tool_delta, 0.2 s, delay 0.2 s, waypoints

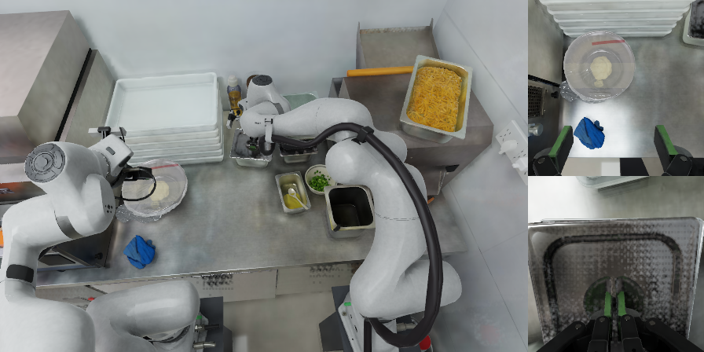R -64 999 782, -14 99 -2, 9 3 100, 8. L -389 704 439, -4 89 46, 100 1 8, 91. Camera 1099, -2 85 53, 100 2 0

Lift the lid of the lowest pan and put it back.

R499504506496500501492
